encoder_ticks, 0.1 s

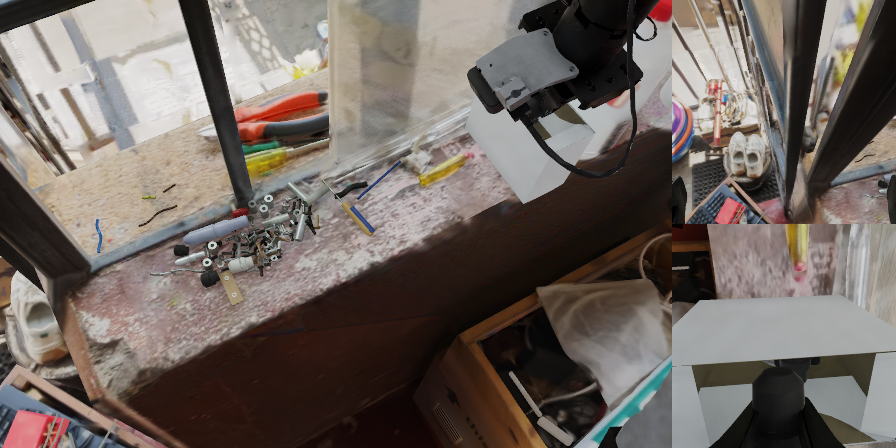R joints -11 110 92 -67 -4 -116, 379 -292 108, 10 4 -99, 96 26 11, 18. L joints 19 52 65 -48 14 9, 276 279 303, 83 2 -55, 3 -100 0, 98. Camera 40 5 616, 44 -10 -89, -23 -97 0
1922,3297,3097,1285,2007,725,18,2260,2643,2787,1507,2210,2156,98

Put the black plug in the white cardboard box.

1930,3304,3067,1320,2021,740,12,2260,2643,2787,1507,2210,2156,98
